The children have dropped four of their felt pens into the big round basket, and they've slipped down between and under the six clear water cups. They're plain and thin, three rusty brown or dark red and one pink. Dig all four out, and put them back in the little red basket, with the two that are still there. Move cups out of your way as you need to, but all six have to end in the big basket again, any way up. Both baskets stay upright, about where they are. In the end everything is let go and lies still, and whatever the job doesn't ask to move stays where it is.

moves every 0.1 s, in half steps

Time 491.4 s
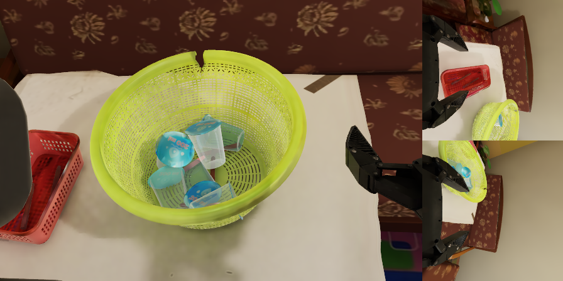C550 R544602341484528595599499517108e527619211 L379638356529559575593499464108e374625236

L507498505502502500500e500502504
L524490519506508497500e500506516
L551480540509516495500e502510532
L579468559515524494500e502516552
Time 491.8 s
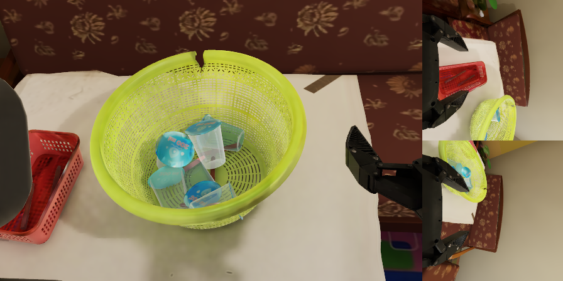C550 R544602341484528595599499517108e527619211 L386635361536555575590499457108e375626240

L605454574521532493500e502516566
L630440579527540493500e503516580
L654426578532546494500e505514592
L673418570534552498500e506508604
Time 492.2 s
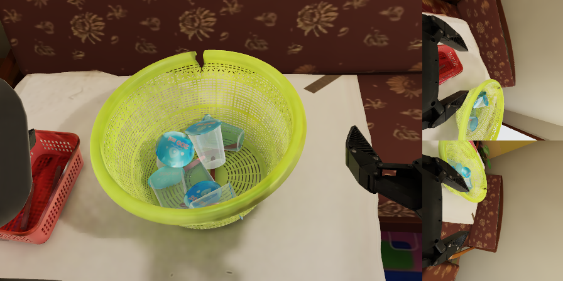C550 R544602341484528595599499517108e527619211 L409625374556541572578505437108e375629253

L688410556536558502500e506500616
L694406539539560505500e505490624
L697408517540564511500e505480628
L695420493540566517500e507468628
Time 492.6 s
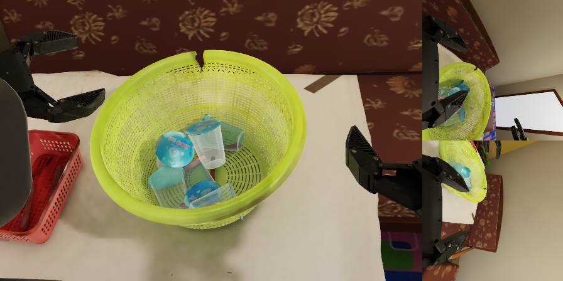C550 R544602341484528595599499517108e527619211 L452605382584526547539531413108e376627279

L684436476543564523500e505456626
L666460460543564527500e504446620
L643486449542562533500e503436614
L615514450541558539500e501426609
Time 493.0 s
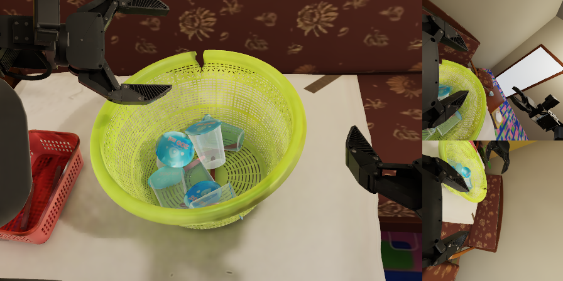C550 R544602341484528595599499517108e527619211 L484599373592535516491559420108e377616302

L583534454539556544500e500418599
L549554468538550548500e498412589
L516566484536544548500e497410577
L486572502534538548500e496410565
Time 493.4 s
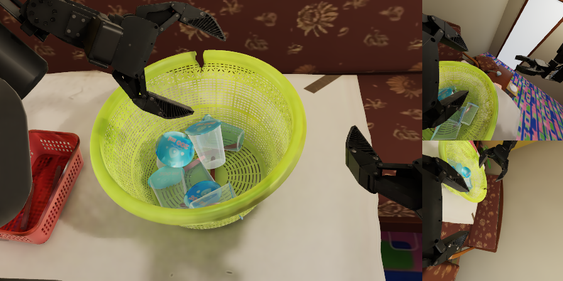C550 R544602341484528595599499517108e527619211 L493610366579561497447566447108e377600319

L460570519530532549500e494412555
L441562531528526547500e493416545
L430552538525522545500e494422535
L423542543521516540500e493430527
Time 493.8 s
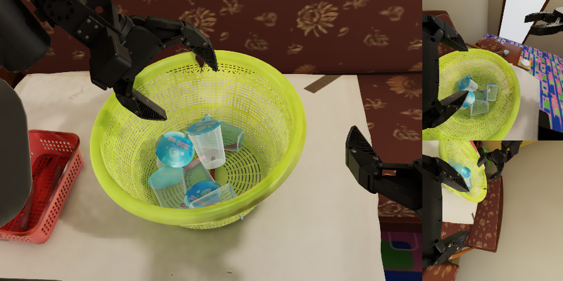C550 R544602341484528595599499517108e527619211 L481622371556583498420553471108e376584327

L425530543516512534500e492438521
L432522540513508529500e494450515
L449512530511506521500e497464508
L466506518505504511500e496478504
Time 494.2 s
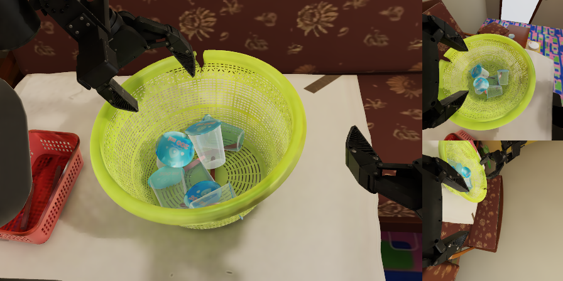C550 R544602341484528595599499517108e527619211 L470626377540591502411540480108e375576330

L485502508e498490502
L494500503
hold
hold
hold
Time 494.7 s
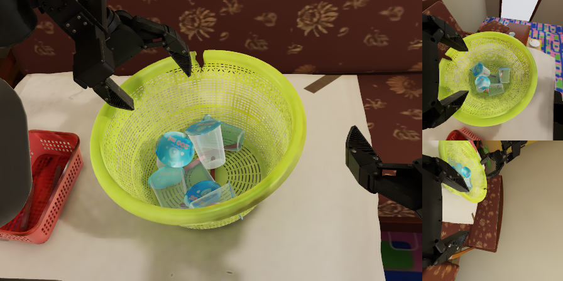C550 R544602341484528595599499517108e527619211 L469626378539592502410539481108e374575330

L506516501506514503471
L512532503513528505471
L523556503519548508475
L527572507525560509489
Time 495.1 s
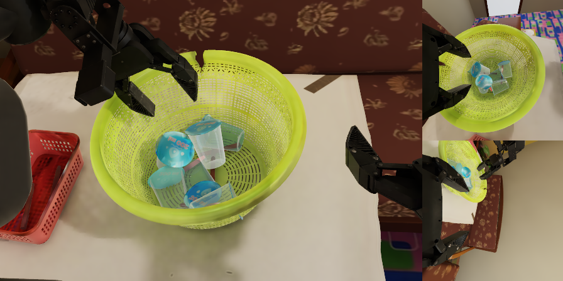C550 R544602341484528595599499517108e527619211 L471632378538593503407537503081e380574332

L525568505523556509500
L519558504519548508500
L515536504513532507500
L510522503509520505500
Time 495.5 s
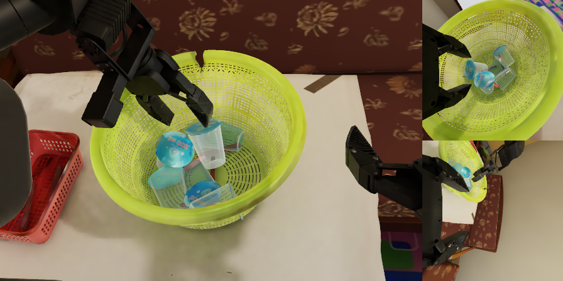C550 R544602341484528595599499517108e527619211 L475645379533594503413529540080e394572334

L504508504504510502500
hold
hold
hold
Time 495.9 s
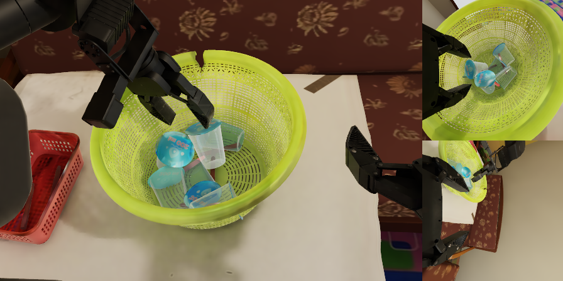C550 R544602341484528595599499517108e527619211 L475645379533594504414529543080e396571334

hold
L508514499
L514528498
L520542496
L520550496
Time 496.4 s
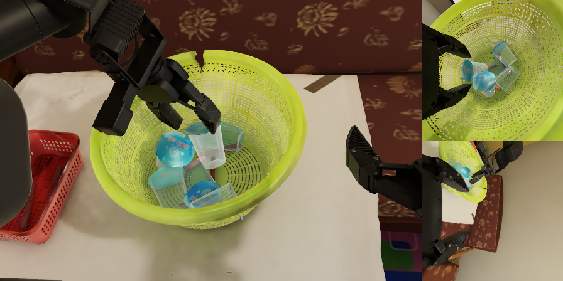C550 R544602341484528595599499517108e527619211 L478649380533594504415528543080e399573334

L514542496
L510532497
L506524499
L506520499
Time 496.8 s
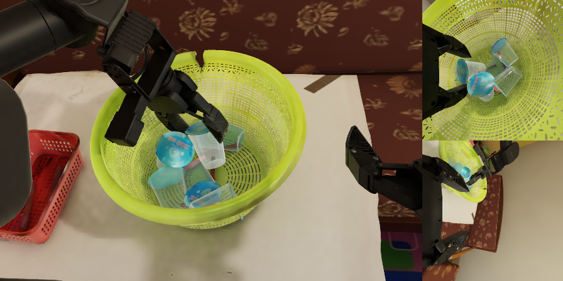C550 R544602341484528595599499517108e527619211 L481656379533594504415528543080e403575333

L502514500
L500506498
hold
hold
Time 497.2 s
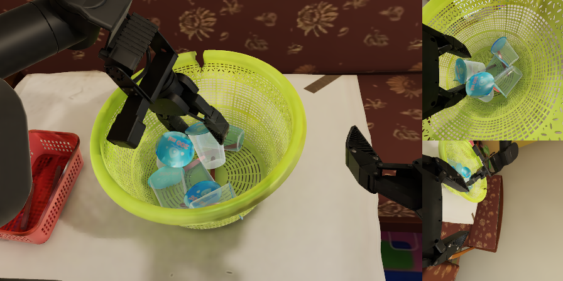C550 R544602341484528595599499517108e527619211 L481657379533594504415528544080e403575333

hold
L500502500500500498460
L500502500500500498460
L500502500500500500460
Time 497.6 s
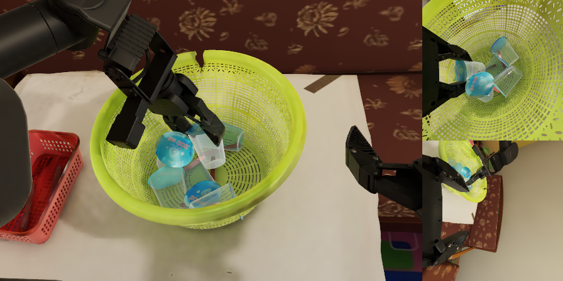C550 R544602341484528595599499517108e527619211 L481657379534594504415529543056e403575333

L500502500500500500460
L500502500500500500460
L500502500500500500460
L500502498500500500460
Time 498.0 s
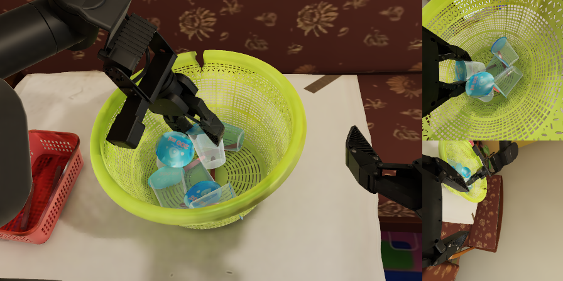C550 R544602341484528595599499517108e527619211 L481657379534594504415529543053e403575333

hold
hold
hold
hold
L511488495
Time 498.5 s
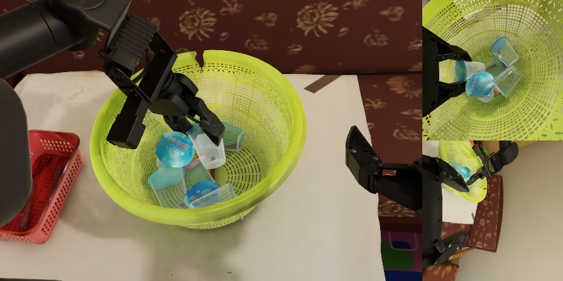C550 R544602341484528595599499517108e527619211 L481657379533594504414529543053e403575333

L521476489
L540466481512514501490
L552462480524528499490
L556468477536542500490
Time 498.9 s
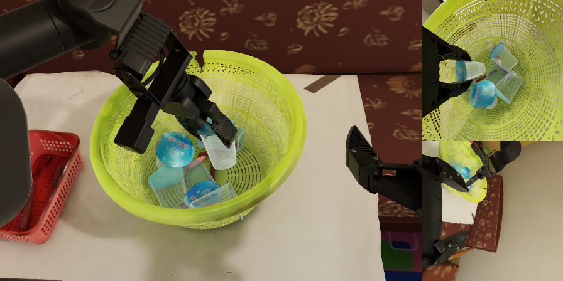C550 R544602341484528595599499517108e527619211 L487654376533594508419524553053e403575333

L554480480543550503490
L552492476543552503490
L552496476543552503490
L542510481530538502490
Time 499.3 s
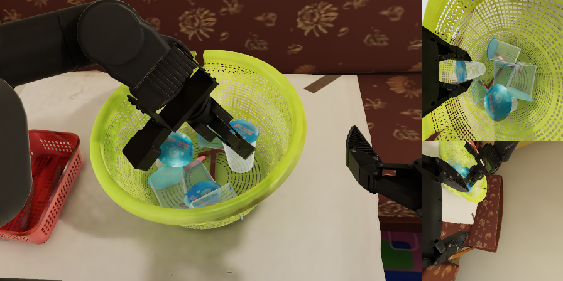C550 R544602341484528595599499517108e527619211 L497653372537590525445500583053e403574334

L535518486518524502490
L523518493510510499490
L515518494
L506510499
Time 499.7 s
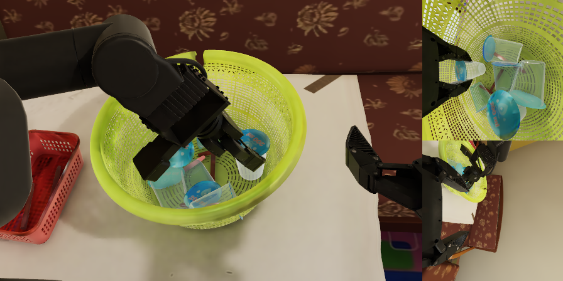C550 R544602341484528595599499517108e527619211 L501657370539588527451495587053e405575333

L504500502
L504494504
L504494504
L504494504
L504494502
L502494502
L502494502
L500496502
